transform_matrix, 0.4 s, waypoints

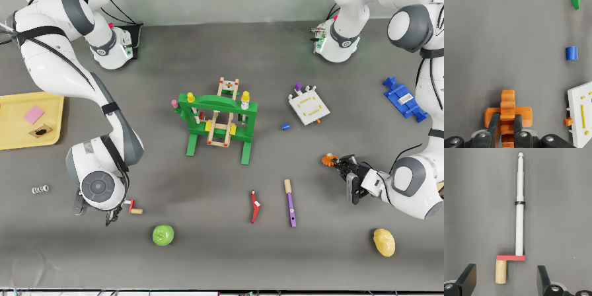R 706 -355 143, -3 -26 -96, -100 8 1, 60. L 552 442 46, -58 -46 -67, -65 -24 72, 15. Camera 827 39 1061, -32 -4 -95, 0 100 -4
right matrix: -0.075 -0.997 -0.030 0.706 -0.962 0.080 -0.261 -0.355 0.262 0.010 -0.965 0.143; gripper: 0.060
left matrix: 0.491 -0.649 -0.581 0.552 -0.856 -0.239 -0.458 0.442 0.158 0.722 -0.673 0.046; gripper: 0.015

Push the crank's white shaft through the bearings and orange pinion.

right matrix: -0.075 -0.997 -0.029 0.706 -0.962 0.080 -0.260 -0.355 0.262 0.008 -0.965 0.109; gripper: 0.035
left matrix: 0.483 -0.659 -0.576 0.541 -0.861 -0.237 -0.450 0.437 0.160 0.714 -0.682 0.083; gripper: 0.000
